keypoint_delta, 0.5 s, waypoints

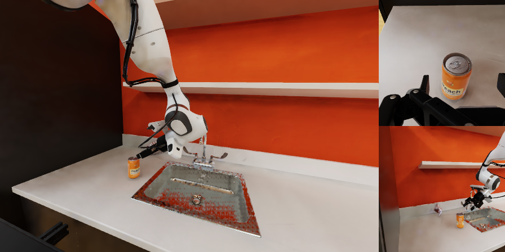R -214 243 559, -83 50 24, 27 0 96, 88. Camera 498, 1 17 99, 100 -5 0

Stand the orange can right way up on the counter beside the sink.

done
